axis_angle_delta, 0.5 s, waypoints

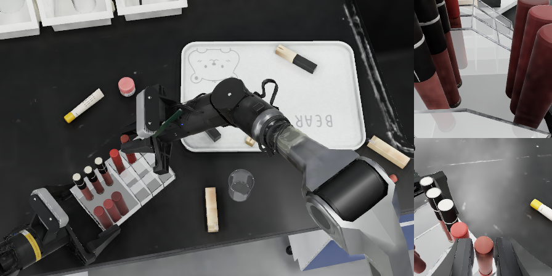R 401 79 120, 9 84 -53, 100 -9 3, 15. L 312 167 27, 47 -78 -41, -85 -52 1, 93. Camera 0 8 968, 41 -7 -91, -17 -99 0

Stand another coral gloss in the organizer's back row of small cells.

right position: -0.5 -0.1 -1.1; rotation: -0.19 0.95 0.24 1.8; gripper: 0.0
left position: 0.0 0.0 0.0; gripper: 8.3
